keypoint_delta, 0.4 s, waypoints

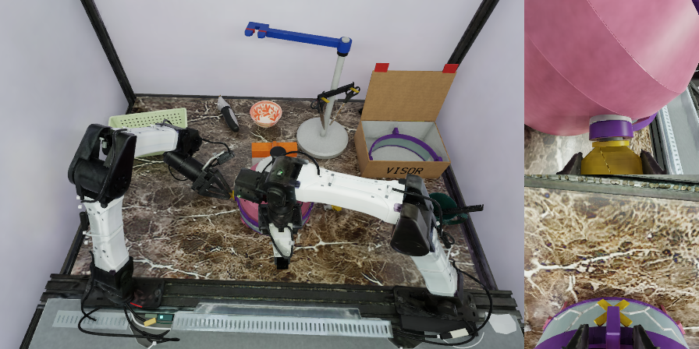R 45 755 337, 2 100 -1, -100 2 -3, 33. L -97 768 458, 81 42 -42, -1 -69 -72, 42. Camera 863, 0 83 56, 100 0 0

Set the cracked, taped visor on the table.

R498508502498499500507500501 L499500501500506506500493491
